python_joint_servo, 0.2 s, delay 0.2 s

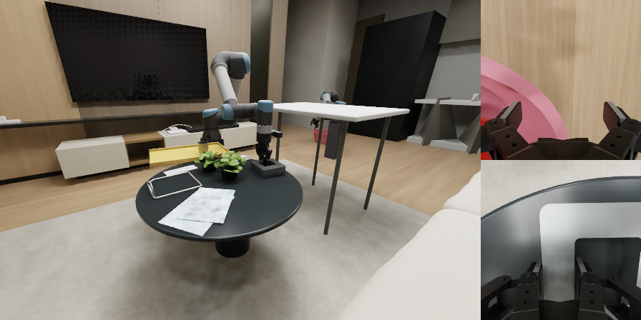R joints -193 -58 98 -130 -90 -93, 637 -860 482, -1 0 -100, 99 -17 -1, 30. L joints -50 -16 73 -166 -67 -137, -689 1307 242, -50 -2 -87, -87 -1 50, 85. Camera 1373 -1480 838, -79 51 -34, 55 84 0
right.servo_j([-3.372, -1.006, 1.716, -2.276, -1.571, -1.630])
right.gripper.move(0.030)
left.servo_j([-0.871, -0.284, 1.270, -2.892, -1.162, -2.389])
left.gripper.move(0.085)

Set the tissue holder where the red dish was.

right.servo_j([-3.371, -1.005, 1.718, -2.277, -1.572, -1.629])
right.gripper.move(0.053)
